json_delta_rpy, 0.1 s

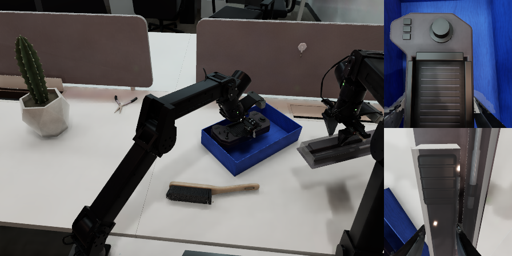R 348 -331 158, 1 -7 -100, -94 -34 1, 39. L 465 -76 72, 27 -39 -88, -81 -59 2, 81. Camera -276 26 698, 75 8 -65, 11 -99 0

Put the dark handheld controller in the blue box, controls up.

{"right": {"grip": 0.00}, "left": {"position": {"x": 0.1, "y": 0.1, "z": -4.6}, "rotation": {"roll": 0.1, "pitch": 0.2, "yaw": 0.2}, "grip": 0.46}}
